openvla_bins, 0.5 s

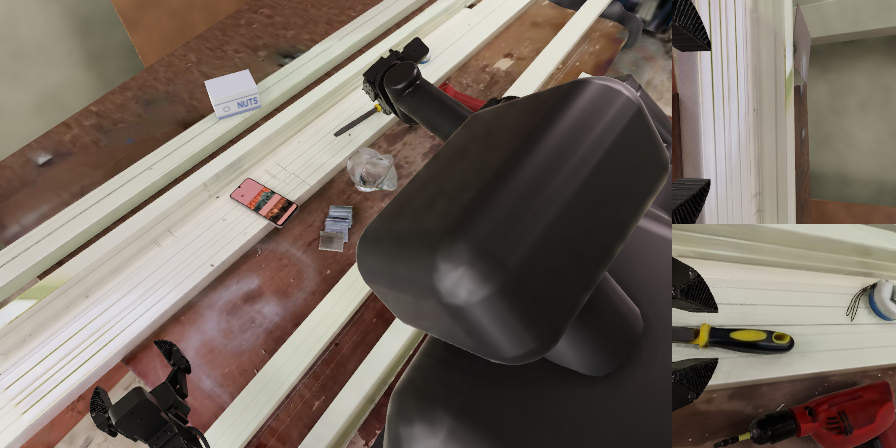R 126 -341 1171, 8 -1 100, 66 75 -4, 41. L -371 246 743, -67 -43 60, 72 -59 37, 105. Camera 882, 0 -54 -84

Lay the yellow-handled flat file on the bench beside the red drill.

129 128 144 128 128 128 97 128 128 128 128 128 128 255
